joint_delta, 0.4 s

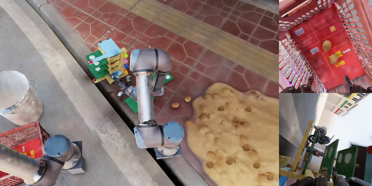R joints 88 -30 115 -98 44 -99, 609 10 272, 70 70 15, -33 13 94, 12. L joints 156 -65 117 -127 -93 -191, 78 761 303, -6 -26 -96, 98 -21 0, 60. Camera -335 -2 1546, 51 -13 -85, -14 -99 6

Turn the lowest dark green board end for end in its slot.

R609508497618794604499
